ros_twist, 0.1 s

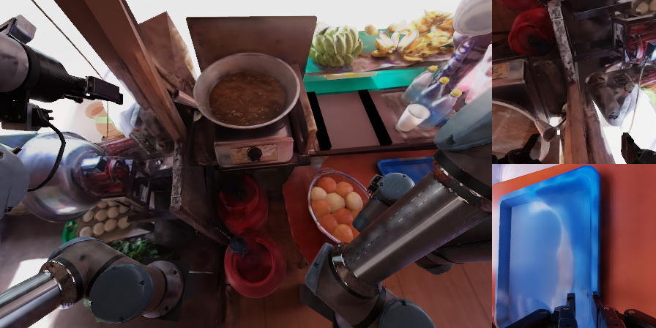R 369 -511 67, 20 -56 -80, -26 76 -60, 20. L 374 371 513, 49 1 -87, -1 100 1, 87. Camera 73 2 843, 45 9 -89, 11 -99 -5

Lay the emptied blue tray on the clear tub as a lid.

right_twist: {linear: {x: -0.004, y: 0.002, z: -0.033}, angular: {x: 0.00, y: 0.00, z: 0.00}}
right_gripper: {position: 0.021}
left_twist: {linear: {x: 0.000, y: 0.000, z: 0.000}, angular: {x: 0.00, y: 0.00, z: 0.00}}
left_gripper: {position: 0.088}
